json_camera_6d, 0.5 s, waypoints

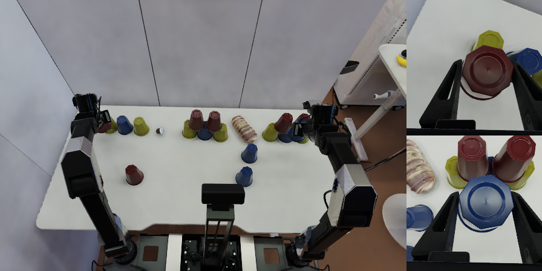R 368 -37 927, 1 -23 97, 100 4 0, 53. L -429 -74 1001, -27 -19 94, 93 -29 21, 52. Camera 962, 2 -55 -83
{"right": {"position": [0.368, -0.037, 0.927], "rotation": [0.038, -0.972, -0.232, 0.999, 0.040, -0.003], "gripper": 0.053}, "left": {"position": [-0.429, -0.074, 1.001], "rotation": [-0.234, -0.937, -0.260, 0.933, -0.292, 0.212], "gripper": 0.052}}

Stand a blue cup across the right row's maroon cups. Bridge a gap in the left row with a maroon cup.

{"right": {"position": [0.387, -0.097, 0.948], "rotation": [0.023, -0.973, -0.230, 1.000, 0.023, 0.004], "gripper": 0.040}, "left": {"position": [-0.411, -0.107, 1.022], "rotation": [-0.246, -0.934, -0.261, 0.926, -0.305, 0.221], "gripper": 0.040}}
